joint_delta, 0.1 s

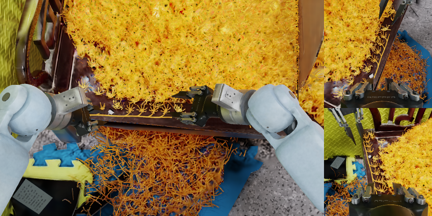R joints -46 62 3 97 -5 -35 -46, 483 -30 77, 35 61 -71, 90 -44 7, 41. L joints 21 -44 20 -90 0 31 60, 481 141 75, 14 -42 -90, -99 -13 -9, 25. Camera 114 58 1286, 29 -5 -96, -17 -99 0

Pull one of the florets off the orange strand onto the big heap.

R551498464465488496460493 L453474537545526473544492
